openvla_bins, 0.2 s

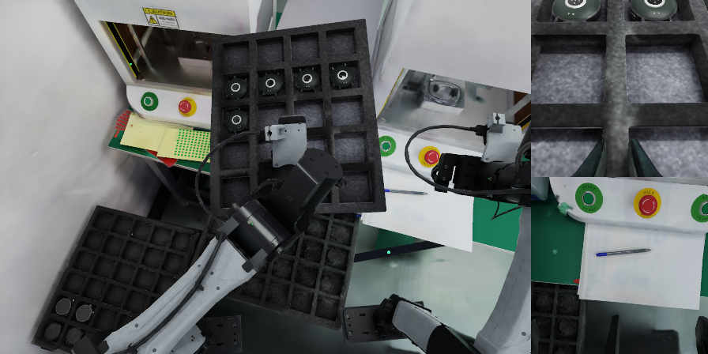R 376 -1 591, 8 -7 99, 99 15 -7, 98. L 49 -58 586, 8 -64 77, 99 -6 -15, 14. Camera 864, -2 -39 -92

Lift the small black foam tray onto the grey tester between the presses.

128 128 128 128 128 128 255 129 125 131 128 127 128 0
